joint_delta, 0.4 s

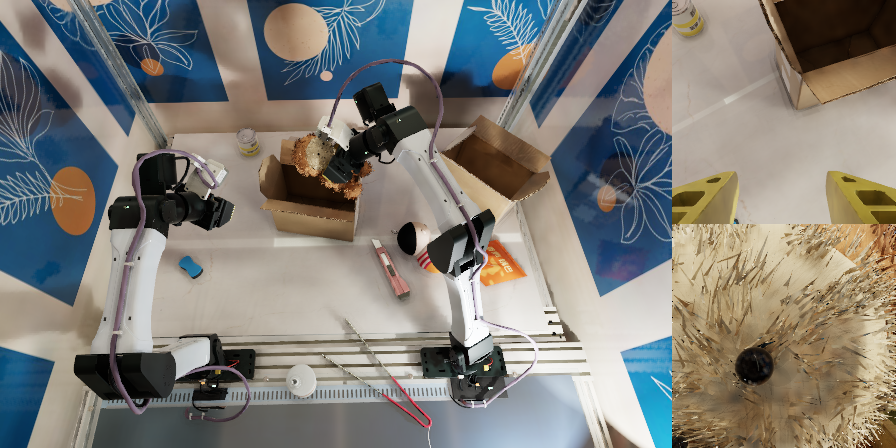R joints 28 124 138 -72 -31 -34, 404 10 282, 16 68 -72, 96 -29 -6, 60. L joints 1 70 79 -63 20 25, 293 253 290, 56 -33 -76, -49 -87 1, 42. Camera -169 -5 998, 50 0 -87, -1 -100 -1

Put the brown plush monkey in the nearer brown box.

R495530530542454469489 L500500500500500500501
